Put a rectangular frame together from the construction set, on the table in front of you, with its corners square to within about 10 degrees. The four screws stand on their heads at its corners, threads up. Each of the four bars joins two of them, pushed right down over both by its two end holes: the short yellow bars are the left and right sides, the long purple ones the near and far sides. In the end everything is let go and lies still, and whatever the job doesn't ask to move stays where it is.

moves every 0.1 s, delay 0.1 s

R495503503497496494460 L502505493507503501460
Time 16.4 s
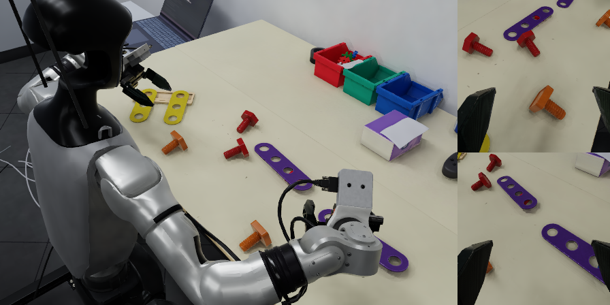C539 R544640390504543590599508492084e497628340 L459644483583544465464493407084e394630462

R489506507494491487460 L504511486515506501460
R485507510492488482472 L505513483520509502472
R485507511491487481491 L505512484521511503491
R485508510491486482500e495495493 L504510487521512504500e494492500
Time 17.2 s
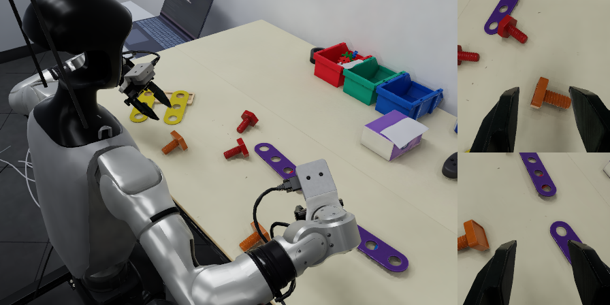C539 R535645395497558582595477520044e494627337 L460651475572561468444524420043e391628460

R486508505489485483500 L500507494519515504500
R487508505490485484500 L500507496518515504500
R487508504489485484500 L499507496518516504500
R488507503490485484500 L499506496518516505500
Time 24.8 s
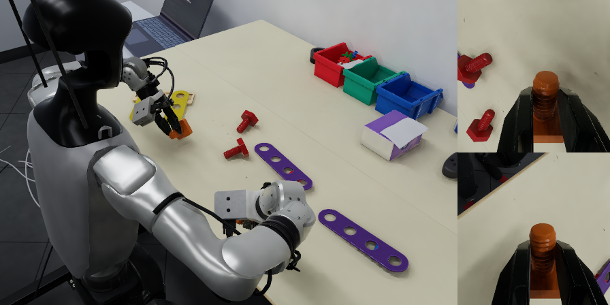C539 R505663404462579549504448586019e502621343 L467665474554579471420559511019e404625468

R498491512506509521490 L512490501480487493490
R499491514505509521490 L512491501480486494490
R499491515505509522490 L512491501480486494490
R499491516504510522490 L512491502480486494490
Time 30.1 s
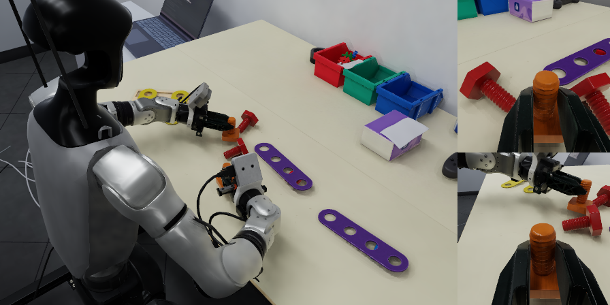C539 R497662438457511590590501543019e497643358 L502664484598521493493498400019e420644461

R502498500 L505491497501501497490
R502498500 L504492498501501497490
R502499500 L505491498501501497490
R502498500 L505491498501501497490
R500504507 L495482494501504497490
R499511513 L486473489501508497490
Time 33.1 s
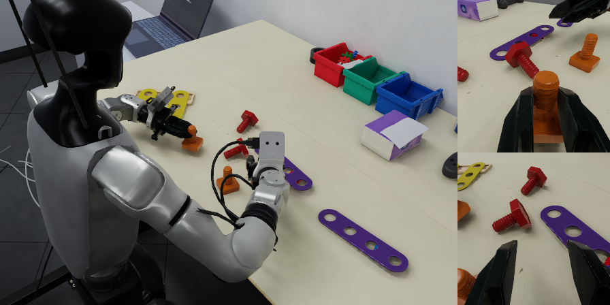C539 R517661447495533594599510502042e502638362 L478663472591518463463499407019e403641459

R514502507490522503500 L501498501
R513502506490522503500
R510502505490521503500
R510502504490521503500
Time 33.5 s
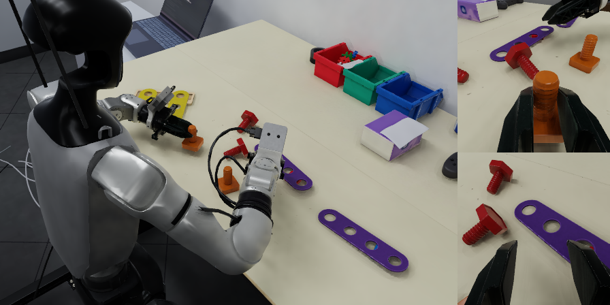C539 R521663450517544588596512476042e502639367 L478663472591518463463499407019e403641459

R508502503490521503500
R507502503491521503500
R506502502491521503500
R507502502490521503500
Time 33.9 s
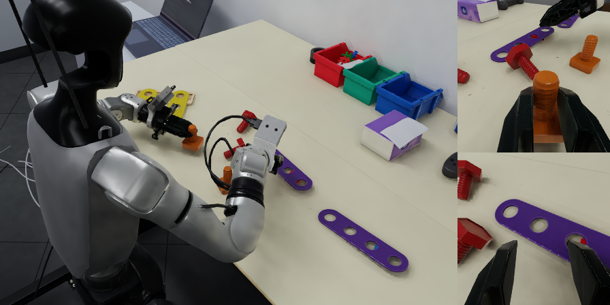C539 R523664453537555574585512449042e500642376 L478662473591518463463499407019e403641459

R507503501489522503500
R506504501490522503500
R504505500490521503500
R505505499490521503500
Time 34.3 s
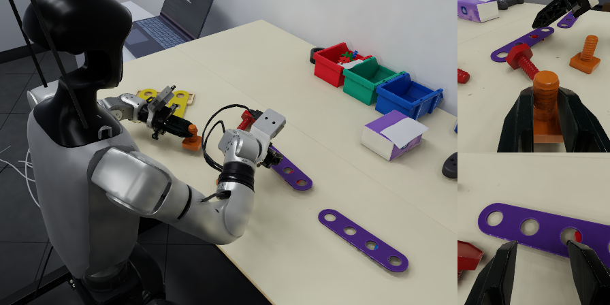C539 R524665454550564558571508430042e496642385 L478662473591518463463499407019e403641459

R504504500490520503500
R503504500491519503500
R503503499493513502500
R502502499496509501500
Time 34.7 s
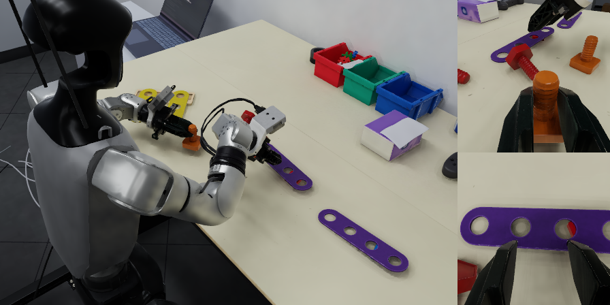C539 R525666454558572539553503415042e493641394 L478662473591518463463499407019e403641459

R503500499498504499500
R501498501
R501496502
R500496502
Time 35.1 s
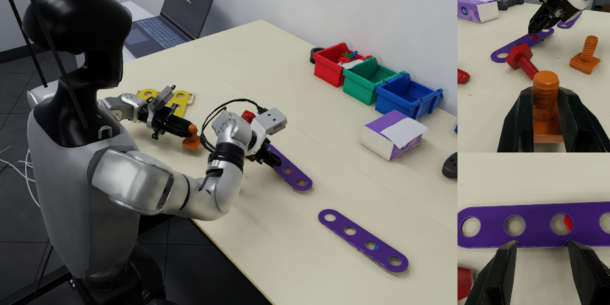C539 R525667453559574533548501412042e492640396 L478662473591518463463499407019e403641459

R500496502
R500496502
R500496502
R500496503
R500497503
R500498502
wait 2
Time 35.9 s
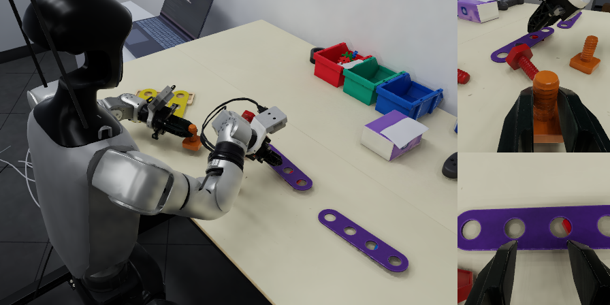C539 R526667454560573533548500412042e492640397 L478662473591518463463499407019e404641459

R504510506 L501506501
R509520512 L502511503
R511524511 L501514502
R510521508 L499516500
R508516505 L499513499
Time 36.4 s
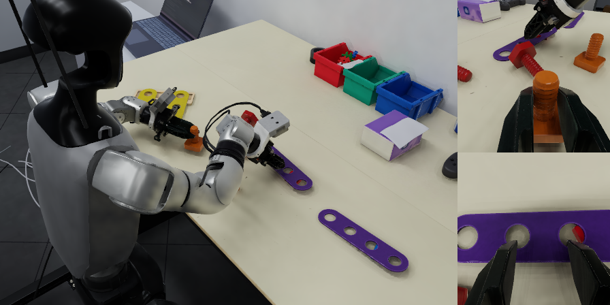C539 R528672457560573533548500412042e492638398 L479665474592516464464499407019e405642459

R508512504 L499510499
R504508502499500500460 L499507498
R501507499499500500460 L499505498
R497506499499499501469 L499504498500500501524
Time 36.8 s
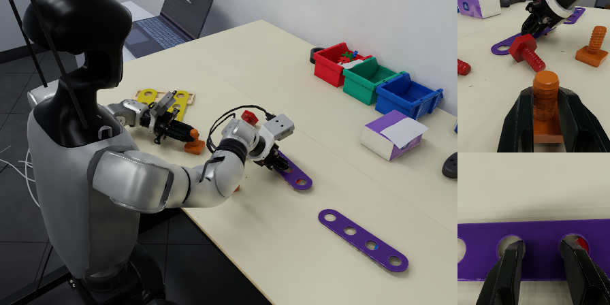C539 R531675458562572533547500412032e492636400 L479667474592517464464499407019e406643458

R497506499499499501470 L499504498500500501524
R497506499499499501470 L500504497500501501519
R497506499 L499504497
R497499498 L497494498
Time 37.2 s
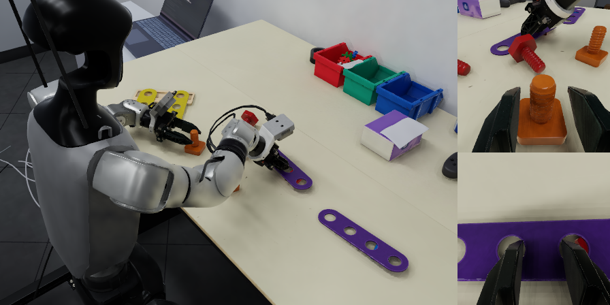C539 R531675458562571533547500412032e492636400 L479667474592517464464499407041e406643459

R497492498 L495483500
R503488487500497503490 L496474499503503501500
R514486476502496504490 L498472498506505502500
R514488477502495503490 L499480497506504502500
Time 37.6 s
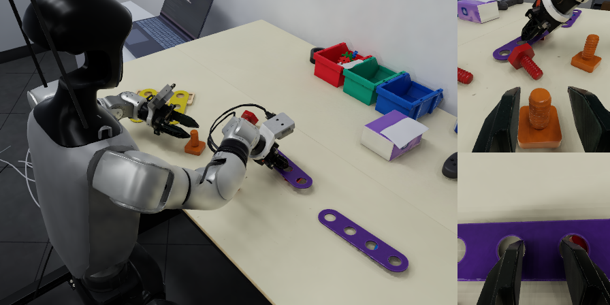C539 R532673455560573533548500412032e493637398 L478661474591519462461502408041e404640460

R507493478503494503490 L502490496508505502500
R506500473504494502490 L506497495510507502500
R510502466504495501490 L508502495512508503500
R505498466504495501490 L507504494513509504500
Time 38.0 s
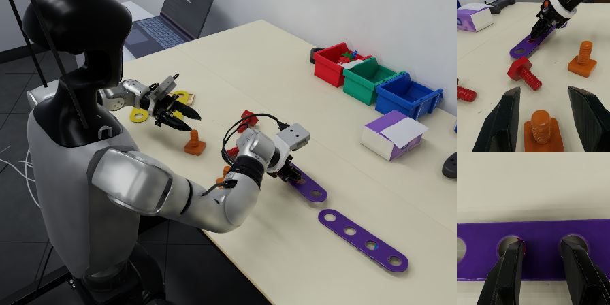C539 R537672444557574537552502415032e497641387 L480656472588524458455510411041e403637462

R500496465504495501490 L506505494513509504500
R499495464504495500490 L506505495514509504500
R496493464503496500490 L505505495514509503500
R492493464503496500490 L505506496514509503500
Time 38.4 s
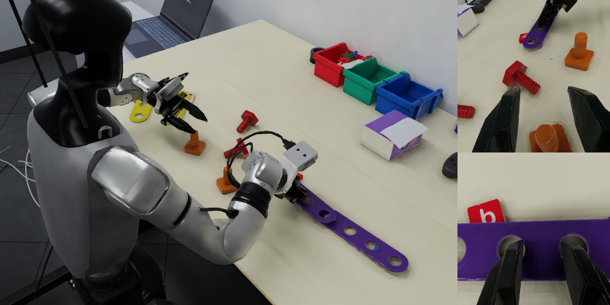C539 R538673430555573541556504417032e498644372 L483656470582532453445522419041e407636465

R490493465503497501490 L505506496514509502500
R489494464502497500490 L505505496514509502500
R487495464501496501490 L505505495514509502500
R488496467501496501490 L505505496513508502500
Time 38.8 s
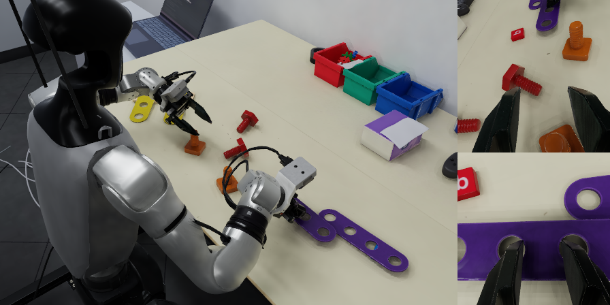C539 R534672417553573543559505419032e495644359 L485657468576541450436533430041e410634466

R493499473 L505505496515510501500
R497502477 L506505495517512501500
R501501484 L507505495519513501500
R504498491 L506506496520513501500
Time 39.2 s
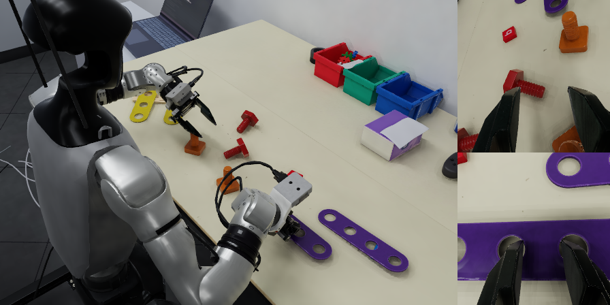C539 R531673407550574546562507422032e491643349 L488657466569552449427546449041e415633468

R503498497 L505506496520514500500
R503499496 L505506497520514500500
R502500496 L504506497520514499500
R502500495 L504506498520513499500
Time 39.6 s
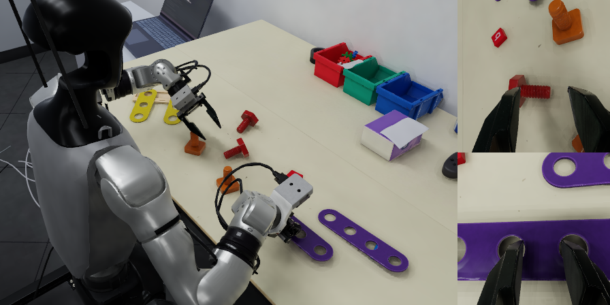C539 R531673408550573547562507422031e491643348 L489658465562562451422555470041e419631469

R502500496 L504506498520514499500
R502500495 L504505498520514499500
R502500495 L504505499520514499500
R502500495 L503505499520514499500
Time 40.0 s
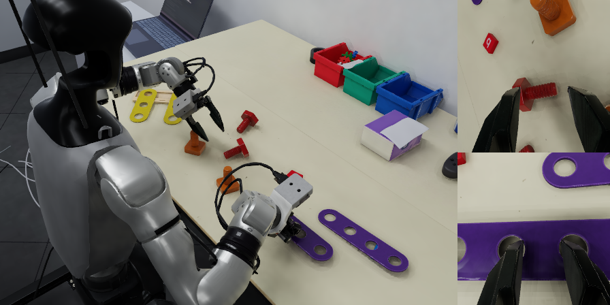C539 R531673408550573547562507422031e491643348 L491659464556571457420560497041e422630470

R502500495 L504504499519514499500
R502500495 L503504499519514499500
R502500495 L503503499519514498500
R502500497 L502503500520514498500
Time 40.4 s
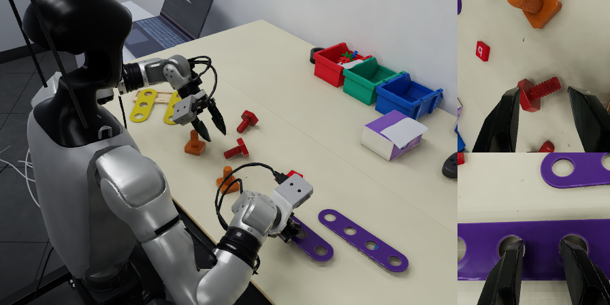C539 R531673407551573546562507422031e491643348 L492660464550579465423560523041e425628471

R501500498 L503503500520514498500
L503502500520514498500
L503502501520514498500
L503502502520514498500
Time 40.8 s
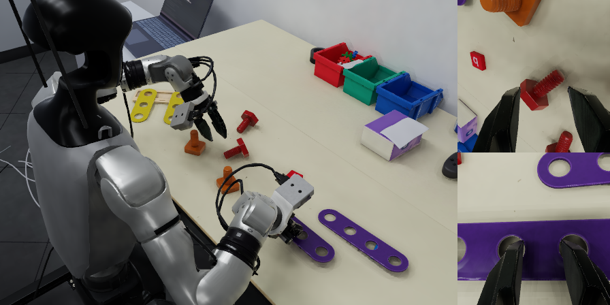C539 R532673407551573546561507421031e491642348 L492660464547584475431553549041e427627471

L503502502520514498500
L503502502520514498500
L503502502520514498500
L503501502520514498500
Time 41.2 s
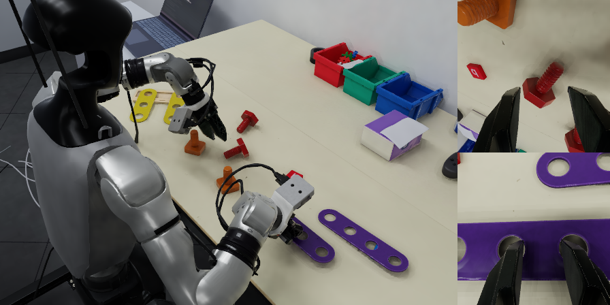C539 R532673406551573546561506421031e491642348 L493661464546588487442541570041e429626471

L502501503520514499500
L502501503521514499500
L503501504521514499500
L503501504521514498500
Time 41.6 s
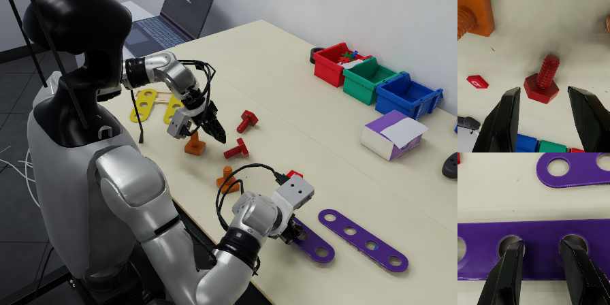C539 R532673406551573546561506421031e491642348 L493662464547588499456524587041e430625471

L503501504519512498500
L502501504518511499500
L502501503513508499500
L502501503509505500500
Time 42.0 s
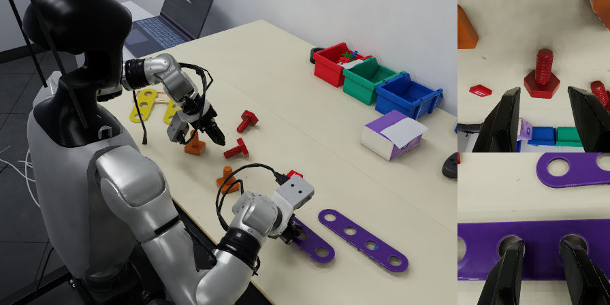C539 R532673406551573546561506421031e491642348 L494662465549587510470506595041e430625471

L502500502505502500500
L502500502
L502499502
L502499502
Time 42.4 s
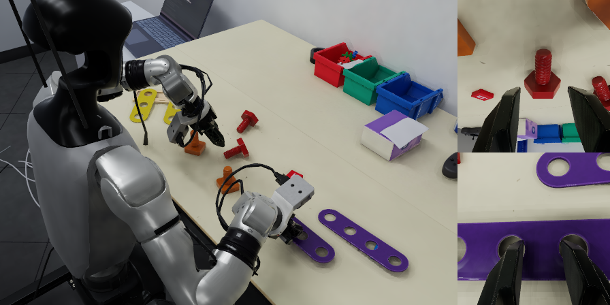C539 R532673406551573546561506421031e491642348 L494662465549586512473502596041e431625471

L501500503
L502499503
L502499502
L501500503
L501500502
L502500502
L501500503
L501500503
L501500503
L501500503
L501500503
L501500502
L501500502
L501500502
L501500502
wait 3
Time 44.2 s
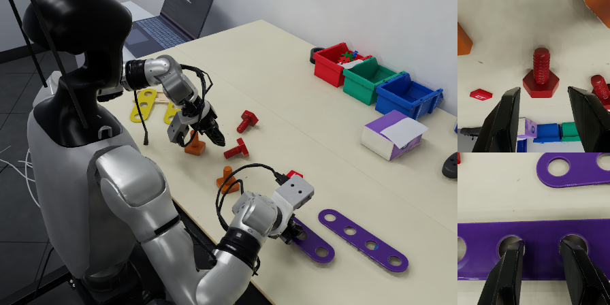C539 R532673406551573546561506421031e491642348 L494662465549586513473500596041e431625471

hold
hold
R502500500 L508511502
R503500500 L516523504
R503504500 L518528506500499500500
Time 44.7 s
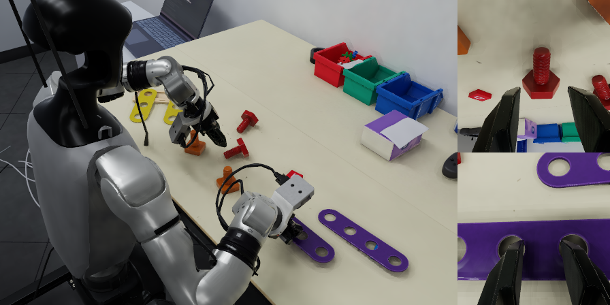C539 R532673406551573546561507421031e491642348 L497665465550586512474501597041e433626470

R503506500 L513527509
R502507500 L508521507
R500508500 L504518504
R500506500 L501511503500499500460
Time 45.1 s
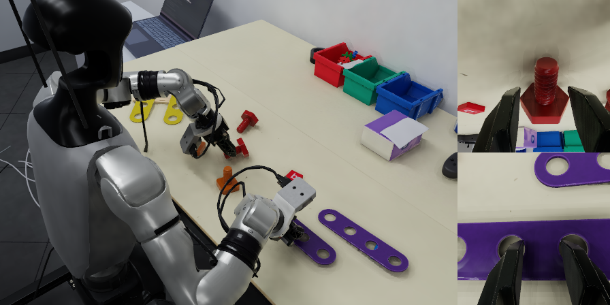C539 R533674406551573546561507421031e491642348 L501672467549586514473500596041e436629468

R500504500 L500506501500499500460
R500502501499500500514 L499503500500499500473
R499501501499500500509 L499503499500500500481
R499501501499500500507 L499503499500500500481
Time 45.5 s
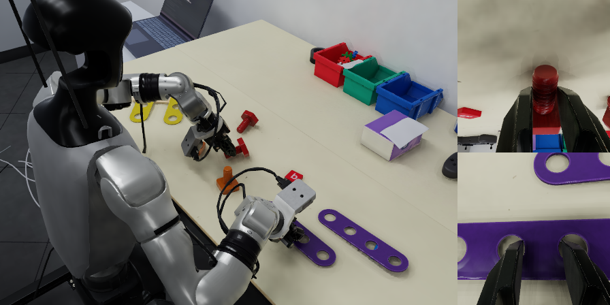C539 R533675406551573546561507421036e491643348 L501674468549586514472500596020e436629468

L499503499500500500481
R497490499 L498494499
R494478498 L498486499
R497472501497492498500 L494475500493497500490
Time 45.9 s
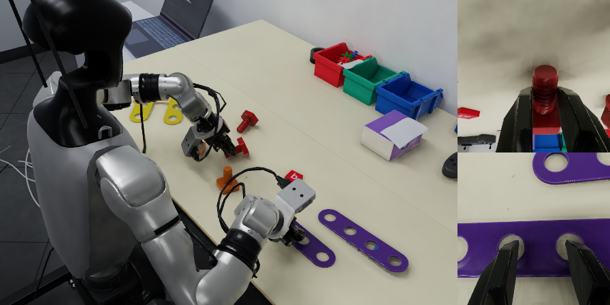C539 R532674406551573545561506421040e491642348 L501673468549586515472499596020e436629468

R502473506493486496500 L492467503487492499490
R505485507489482495533 L487472505482489498490
R504496507488481496533 L485480504480488498490
R505503505486481496521 L485486506479487498490
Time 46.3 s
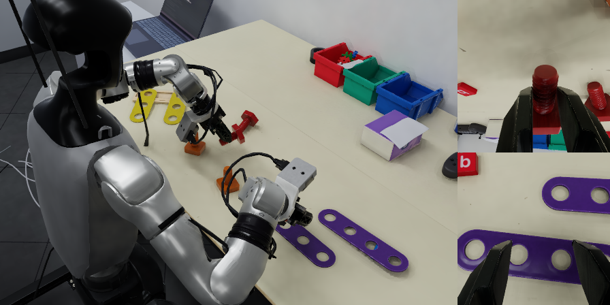C539 R533665408548574548573497432060e498636349 L497664470548587509463511592020e433625470

R508503505485481495500 L484490505478486498490
R508504504485481496500 L485490506478486498490
R508504502485482497500 L485490506478486498490
R508504501485482497500 L485490507479486497490
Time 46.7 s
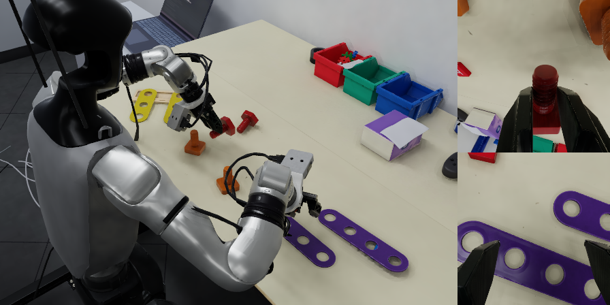C539 R535664412540579547587484453072e504629353 L492661473549587497449532580020e427624472

R508503502485482497500 L485492507479485497490
R508503500485481498500 L485491507479485497490
R508503500486481498500 L486491507478486497490
R508503498486481499500 L486491507478486498490
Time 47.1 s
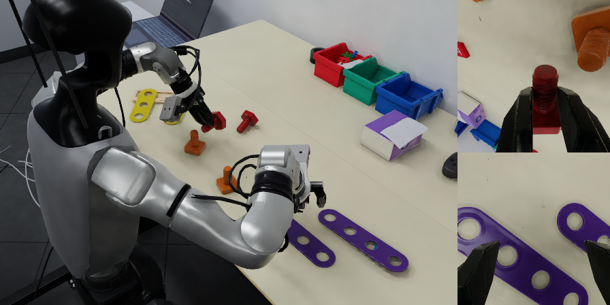C539 R537664414529586543596476482072e509621357 L486659476552584484436551557020e421623473

R507502498487481500500 L486492507479486498490
R507501495488481502500 L485492507479486498490
R506501494489480503500 L485493508479485497490
R504500492490480504500 L486492508479485497490
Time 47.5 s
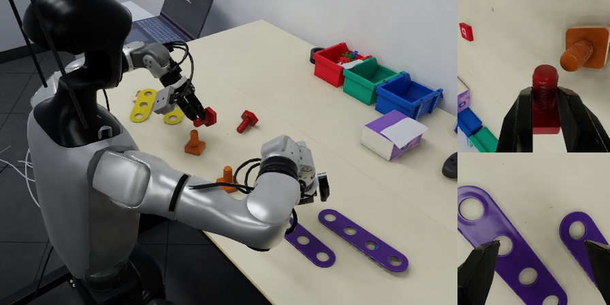C539 R536664415517591537598479507072e511615360 L481657478556579475430561536020e417623473

R503499491492479505500 L486492509479485497490
R501497489494479506500 L486492509479485497490
R500496488497479507500 L485493509479485497490
R497495486499479508500 L486494509479485498490
